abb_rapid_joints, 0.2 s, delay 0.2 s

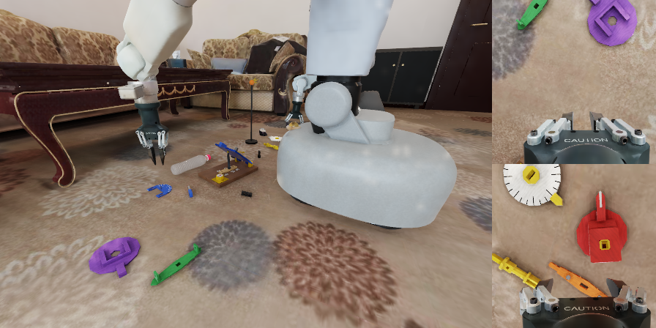R joints -68 39 25 79 138 -31 65, 305 -484 121, 3 13 -99, -91 -40 -8, 77. L joints 3 -25 53 -75 166 -36 -57, 436 464 211, 0 0 -100, 86 51 0, 24. Camera -126 840 474, 47 -78 -41, -86 -52 0
T_ROB_R: MoveAbsJ [-68.4,39.1,24.8,78.6,137.7,-31.2,64.8], vmax, fine, tool0;
T_ROB_R: g_MoveTo 77.0;
T_ROB_L: MoveAbsJ [2.5,-24.6,52.7,-75.1,166.5,-36.3,-56.7], vmax, fine, tool0;
T_ROB_L: g_MoveTo 24.4;

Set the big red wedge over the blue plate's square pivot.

T_ROB_R: MoveAbsJ [-66.2,35.4,16.8,72.5,129.7,-32.3,56.7], vmax, fine, tool0;
T_ROB_R: g_MoveTo 77.6;
T_ROB_L: g_MoveTo 24.9;
